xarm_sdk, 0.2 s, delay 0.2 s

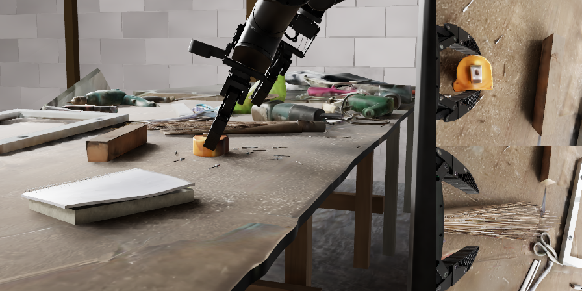R 258 -401 74, 50 9 -86, 18 -98 1, 105. L 296 -67 23, 41 7 -91, 18 -98 0, 75. Camera -23 1308 243, 21 -96 -16, -98 -21 0
right.set_servo_cartesian([258.3, -400.7, 73.7, 179.7, -30.4, 10.4])
right.set_gripper_position(850)
left.set_servo_cartesian([295.8, -67.0, 22.8, 179.7, -24.6, 10.3])
left.set_gripper_position(609)

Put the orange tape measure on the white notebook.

right.set_servo_cartesian([258.1, -400.6, 73.6, 179.7, -30.3, 10.4])
left.set_servo_cartesian([296.2, -57.7, 61.3, 179.9, -24.6, 10.4])
left.set_gripper_position(400)
